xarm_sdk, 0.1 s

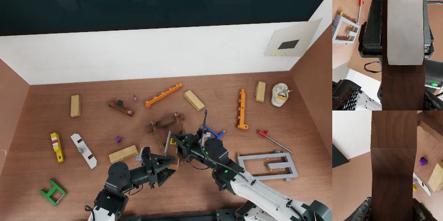R 294 -5 189, 62 73 -30, -41 -3 -91, 28. L 189 21 224, 27 -96 -12, 43 1 90, 54. Camera 57 43 865, 48 -3 -88, -7 -100 -1
right.set_servo_cartesian([294.2, -4.6, 189.1, -108.3, 16.3, -45.5])
right.set_gripper_position(263)
left.set_servo_cartesian([188.9, 20.8, 223.8, 97.3, 24.2, 18.9])
left.set_gripper_position(508)

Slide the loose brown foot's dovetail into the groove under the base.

right.set_servo_cartesian([294.4, -4.6, 189.4, -108.3, 16.3, -45.5])
right.set_gripper_position(0)
left.set_servo_cartesian([191.2, 17.7, 236.3, 96.5, 23.5, 18.7])
left.set_gripper_position(507)
